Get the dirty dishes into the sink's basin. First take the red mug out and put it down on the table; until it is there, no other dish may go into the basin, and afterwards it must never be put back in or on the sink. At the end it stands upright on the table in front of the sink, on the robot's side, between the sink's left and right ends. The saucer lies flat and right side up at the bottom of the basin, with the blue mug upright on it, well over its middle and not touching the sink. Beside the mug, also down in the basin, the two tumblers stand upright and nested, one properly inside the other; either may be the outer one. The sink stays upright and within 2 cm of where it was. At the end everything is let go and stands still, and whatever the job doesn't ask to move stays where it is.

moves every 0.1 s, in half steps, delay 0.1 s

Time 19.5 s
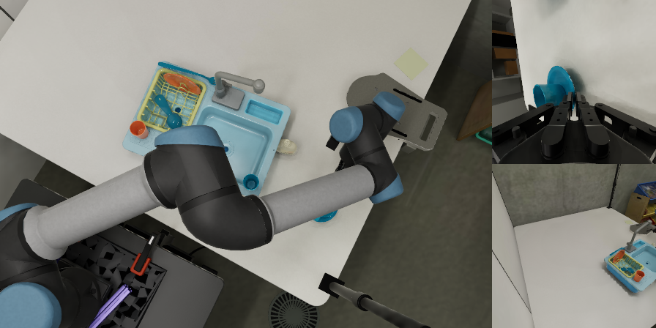C579 R555788287466574442537567564005

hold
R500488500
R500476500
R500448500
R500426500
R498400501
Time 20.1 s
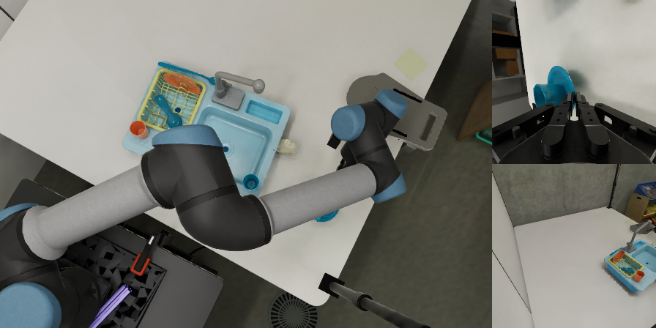C579 R555782287466574442537567564005

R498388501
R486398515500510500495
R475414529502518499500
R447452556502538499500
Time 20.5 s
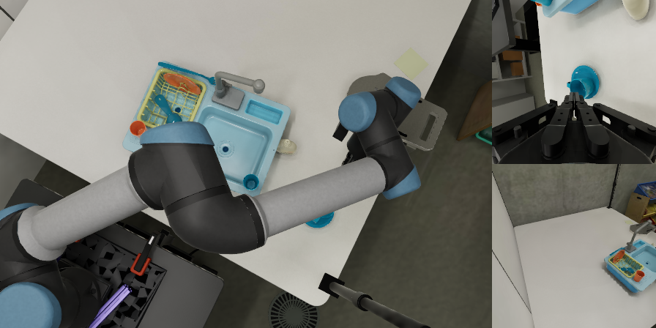C579 R554764288464574443539567563001

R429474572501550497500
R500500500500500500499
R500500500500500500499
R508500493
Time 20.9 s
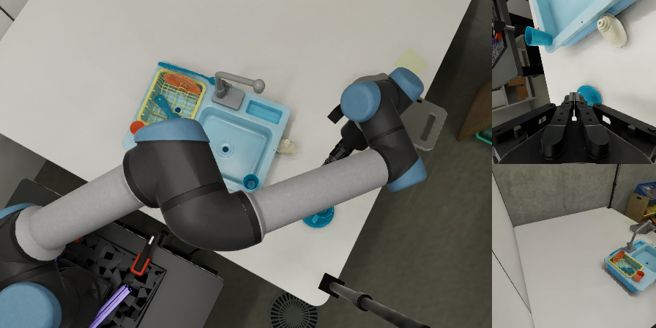C579 R548760293456575450548567557001

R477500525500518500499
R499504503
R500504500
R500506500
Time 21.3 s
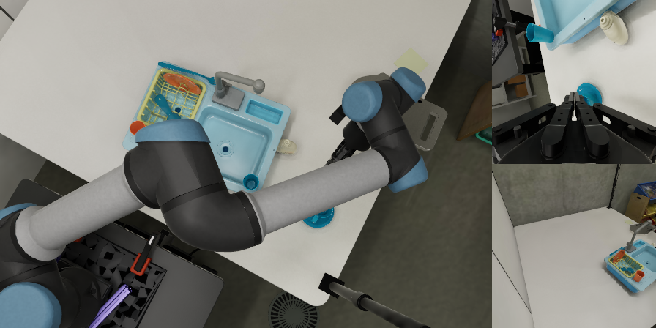C579 R547759295455575451550567556001

R500506500
R500506500
R500504500
hold
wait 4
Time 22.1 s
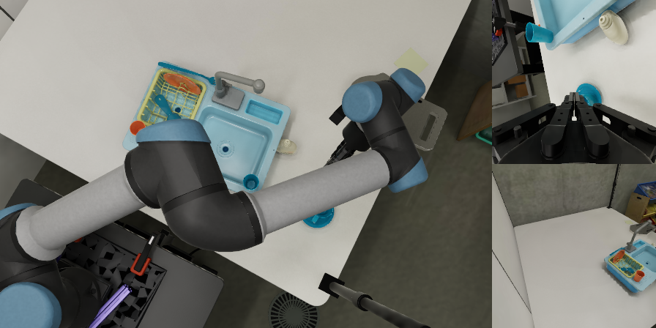C579 R547759295455574451550567555001

R500506496501508495514
R500510488503516489514
R502520476505536474540
R505524465509550464540
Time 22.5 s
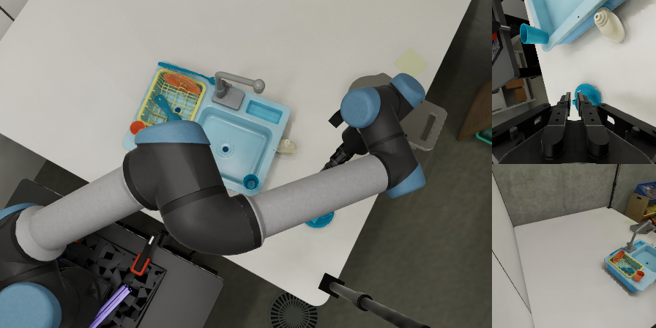C579 R547762293455577455556564552013

R507532452513570451540
R509536444516578444540
R509538439516586440538
R510538441517584442527
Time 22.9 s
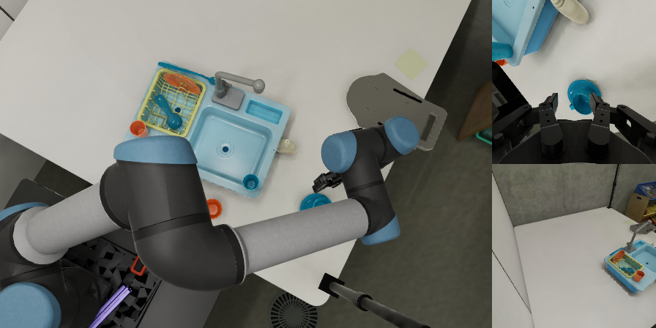C579 R547770284467592480590538524055

R509532448514576448515
R508528451512568453500
R506516466509546467500
R505510476507532477500
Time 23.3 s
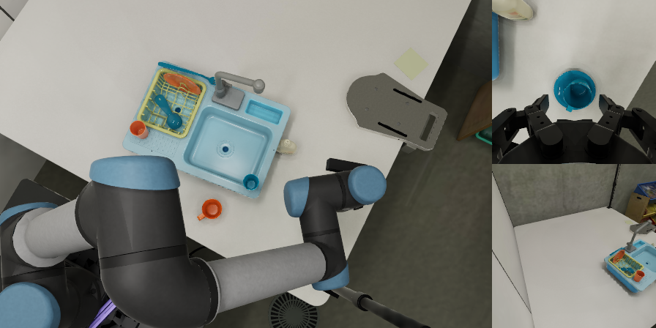C579 R549777275493600498598507480076

R504500491503512489500
R501496495501506495500
R500492500
R500492500
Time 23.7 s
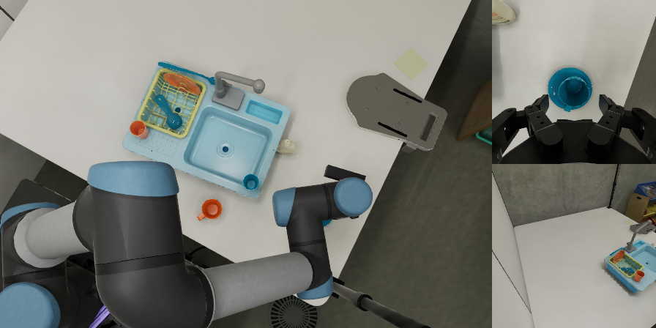C579 R549779273500600500596500471076

R500492500
R500492500
R500494500
hold
hold
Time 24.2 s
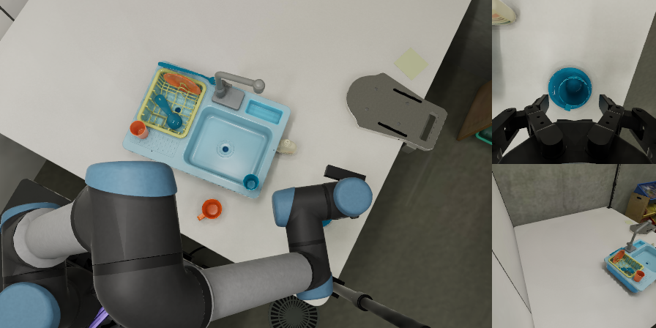C579 R549778273500600500596500471076

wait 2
R501506502
R499514503
R499530503
R500542504
R499548503
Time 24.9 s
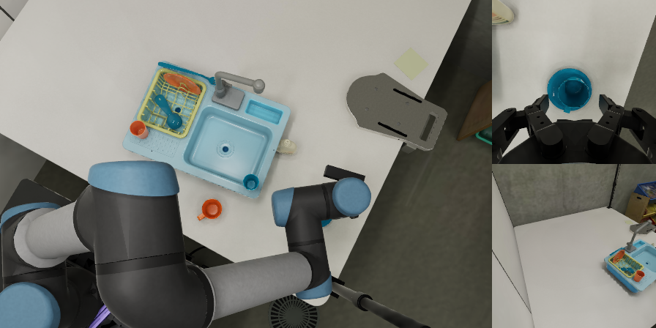C579 R549780273501600500596500471076

R499546503
R498534501499500503460
R498526501499500503460
R498512501498500501460
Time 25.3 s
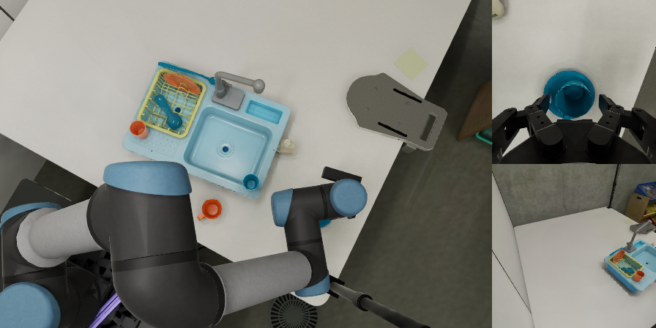C579 R549787273500600500596500471068

R499508503498500501460
R498506501498500501460
R498506501501500502460
R498500501500500500460
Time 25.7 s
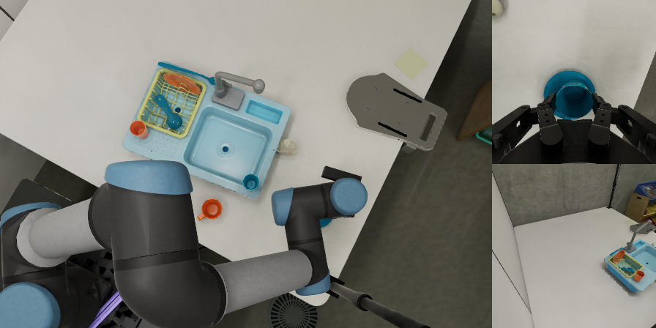C579 R549787274500600500596500471052

R498492501
R498484501
R500478500
R500482500
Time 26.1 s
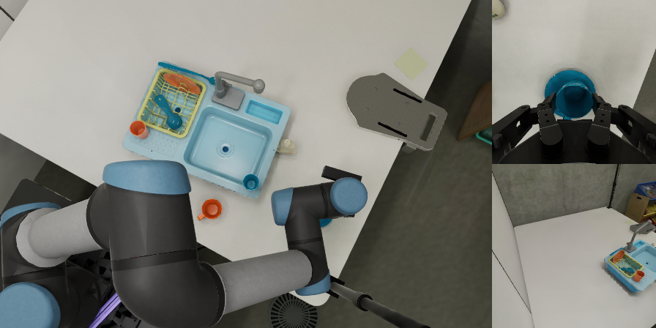C579 R549786274500600500596500471052

R500490500
R502496499
R502496499
R502496499
R503496501
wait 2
R494492497
R486486496
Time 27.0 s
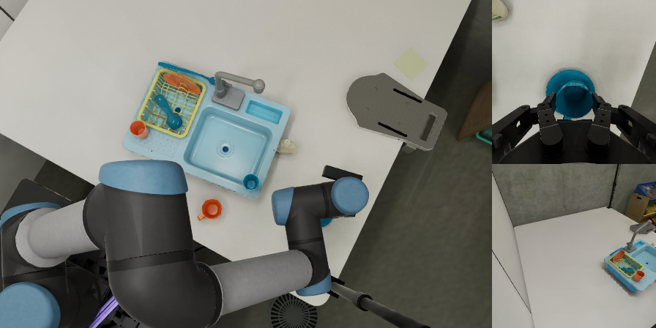C579 R549784274500600500596500471052

R457480486
R431478478
R395484467
R377492461
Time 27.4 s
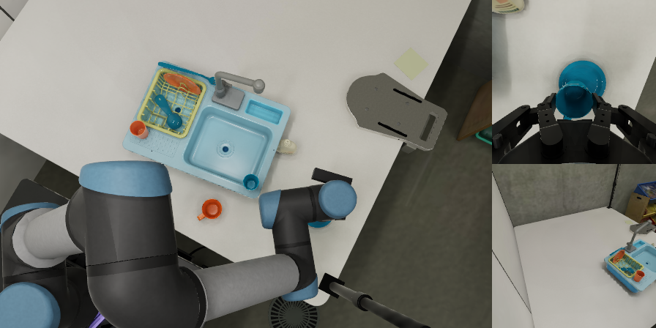C579 R540781271500600500596500471052

R383512462
R405526468
R442538481
R468540489
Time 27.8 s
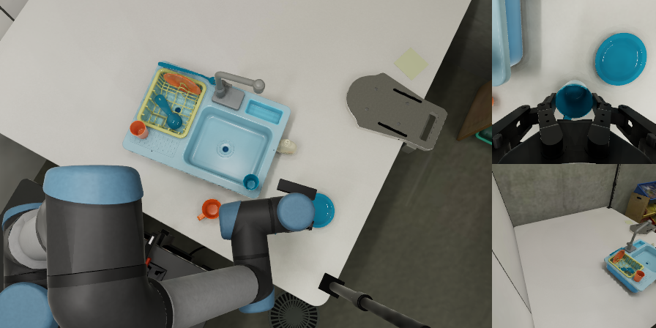C579 R522783265500600500596500471052

R488532495
R494522497
R496512498501500502524
R497508499501500502524
